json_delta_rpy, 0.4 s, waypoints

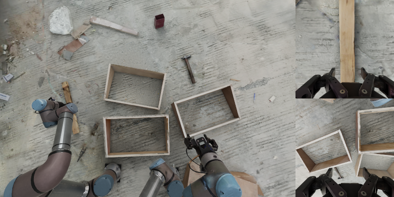R 373 -306 407, 47 0 -88, 1 100 0, 88. L 525 672 39, 7 2 -100, -35 94 0, 77. Camera 439 -37 1120, 18 1 -98, 5 -100 0

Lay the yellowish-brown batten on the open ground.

{"left": {"position": {"x": 0.1, "y": -2.4, "z": -27.3}, "rotation": {"roll": -0.1, "pitch": 0.2, "yaw": 0.1}}}
